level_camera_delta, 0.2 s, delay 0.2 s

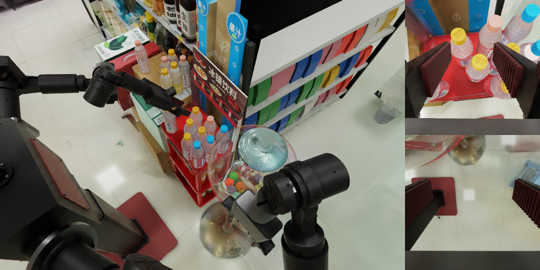R 102 686 106, -1 100 2, 64 2 -77, 86. L -82 759 573, 50 82 28, 50 0 -87, 49. Camera 1038, -1 86 51, 100 1 0

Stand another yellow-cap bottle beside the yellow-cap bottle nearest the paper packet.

L508525494500499500501
